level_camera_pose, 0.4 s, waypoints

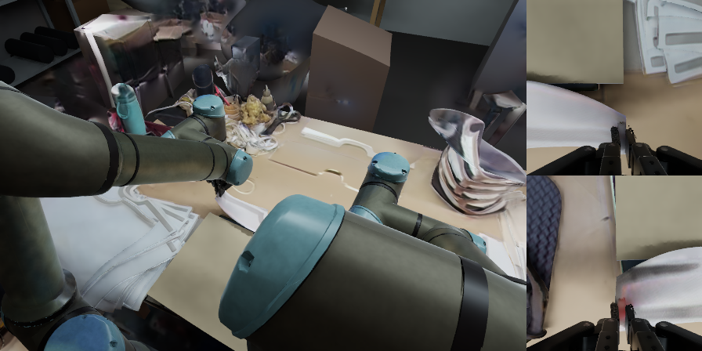R 249 746 446, -1 100 0, -85 0 53, 9. L -136 745 659, -1 100 0, -88 -1 48, 9. Camera 816, 0 72 70, 100 0 0
R562687361499600500415500553009 L466686415499600500412499548009

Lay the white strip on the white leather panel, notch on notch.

R553688344500600500415500552000 L457688398499600500412499548000
